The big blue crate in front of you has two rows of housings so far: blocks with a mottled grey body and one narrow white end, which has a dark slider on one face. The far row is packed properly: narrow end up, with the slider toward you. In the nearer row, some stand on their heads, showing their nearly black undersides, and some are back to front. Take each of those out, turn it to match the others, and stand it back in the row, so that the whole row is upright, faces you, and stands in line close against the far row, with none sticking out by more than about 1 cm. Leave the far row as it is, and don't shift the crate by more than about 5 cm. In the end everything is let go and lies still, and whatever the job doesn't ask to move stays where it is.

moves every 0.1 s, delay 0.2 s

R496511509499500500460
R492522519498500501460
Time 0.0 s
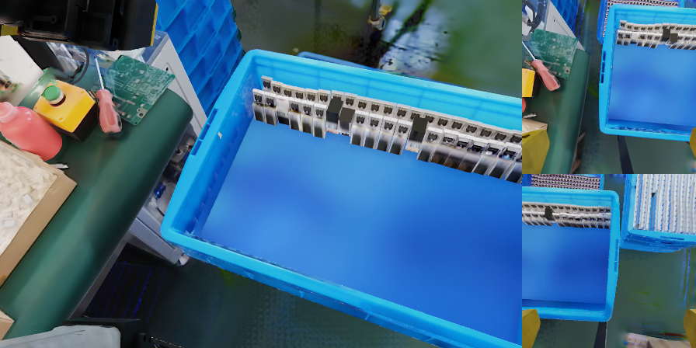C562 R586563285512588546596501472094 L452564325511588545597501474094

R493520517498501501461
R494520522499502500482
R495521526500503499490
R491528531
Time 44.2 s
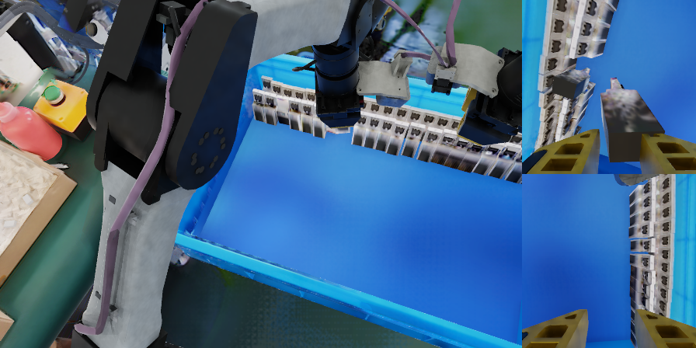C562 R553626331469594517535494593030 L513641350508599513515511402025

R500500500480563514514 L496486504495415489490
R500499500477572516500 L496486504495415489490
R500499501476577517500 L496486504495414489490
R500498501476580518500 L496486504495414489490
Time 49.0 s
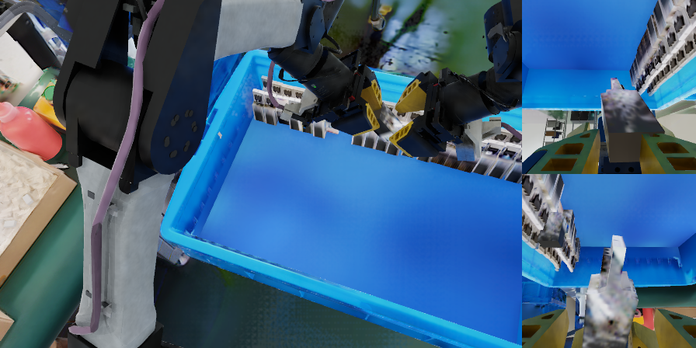C562 R531638339432571520471499404056 L527634339566572479529502596025

R495506505
R498503504
R501501503
R501500502
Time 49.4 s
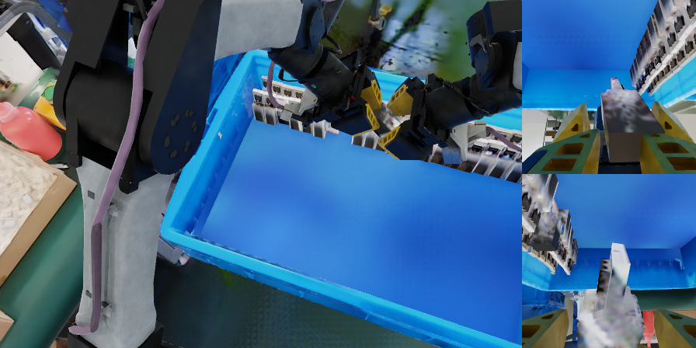C562 R528640340432571520471499404056 L527634339566572479529502596025

hold
hold
hold
hold
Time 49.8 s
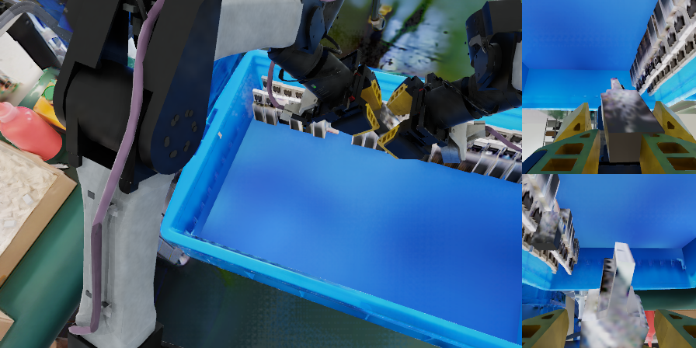C562 R528640341432571521470499405056 L527634339566572479529502596025

R501501500500500499460
R501500500500500499460
R500500500500500499462
R502500502501500499476 L500500497
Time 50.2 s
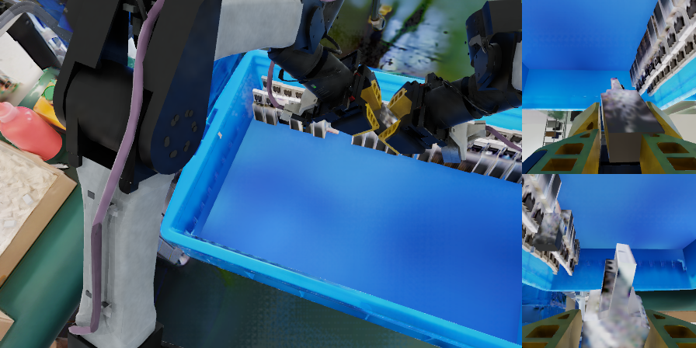C562 R528640340432571520470499405024 L527634340566572480528500596025

R502500502501500499476 L500500498
R502499502501500499476 L500500498
R502500502 L500500498499500500515
R502499502 L500500498499500500515
R502500502 L500500498499500500513
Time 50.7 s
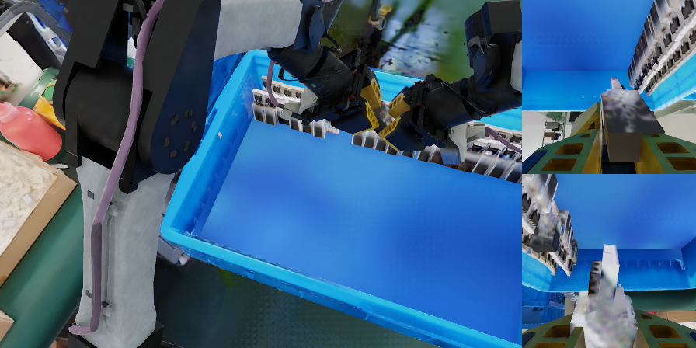C562 R529641340433571520470499405024 L527634340566572480528501596032

R500498501
R499497501
R499497501
R499497501 L493491503
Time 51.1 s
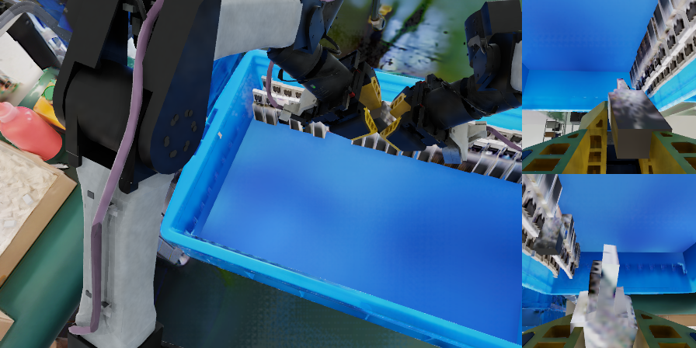C562 R529641341434572521470500405024 L526634339565573479528502596038

R499497501 L485483506
R498497500 L482478507498500493500
R498498501 L482473509497500486500
R499498501516483496490 L488472508496501480500
R499499501531468491490 L494473506496502477500
R499499499543455487490 L498476503496503477500
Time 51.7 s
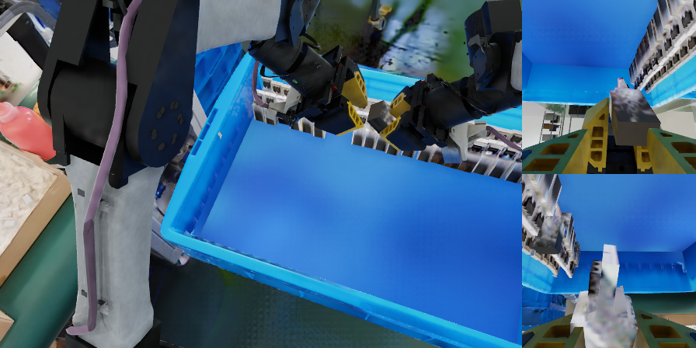C562 R529640341434572521473502404024 L520631342571566478526505597038

R499500499549448485490 L499480502495503477500
R499500499552444484490 L499486501495503480500
R499500499554443484490 L499491501495502483500
R499500499555442484490 L501497501516512483500
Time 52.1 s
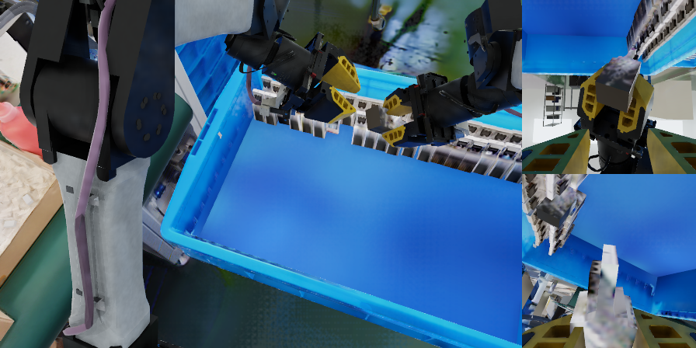C562 R529640341433571521525548416024 L518623343584548475528502596038

R499501499555441483490 L502499502537521481500
R499501499555441483490 L502500502553528478500
R499501499555441483490 L501502503562531477500
R499500499556441483490 L501502503566533476500
